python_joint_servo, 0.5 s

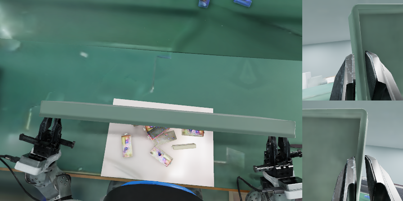R joints 16 -12 -22 -8 48 -45 55, 203 -242 166, 70 30 64, 25 -95 18, 11. L joints 19 12 29 -15 -45 -40 -54, 191 243 163, 72 -27 64, -20 -96 -18, 11. Camera 100 17 637, 30 3 -95, 11 -99 0
right.servo_j([0.274, -0.203, -0.390, -0.136, 0.834, -0.783, 0.961])
right.gripper.move(0.011)
left.servo_j([0.327, 0.209, 0.501, -0.260, -0.793, -0.707, -0.939])
left.gripper.move(0.011)

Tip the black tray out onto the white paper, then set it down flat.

right.servo_j([0.216, -0.377, -0.354, -0.240, 0.654, -0.401, 0.621])
right.gripper.move(0.000)
left.servo_j([0.277, 0.403, 0.473, -0.369, -0.637, -0.307, -0.611])
left.gripper.move(0.000)
